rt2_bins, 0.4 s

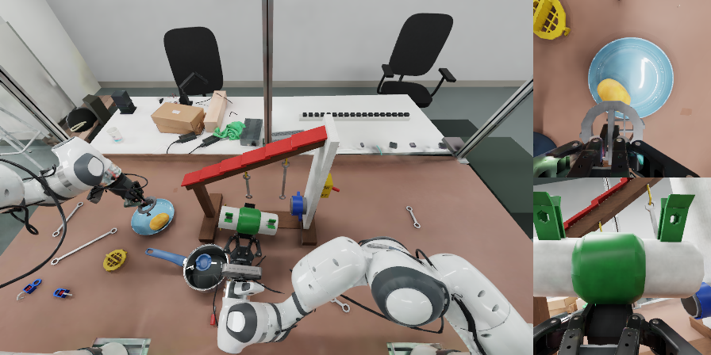R 403 82 204, 98 -8 16, -5 -97 -22, 41. L 542 529 174, -1 -26 -97, 97 23 -7, 7. Camera 69 1 930, 63 0 -78, 0 -100 0

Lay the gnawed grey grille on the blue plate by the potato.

0 128 128 128 128 128 128 251 143 159 112 158 130 132 255
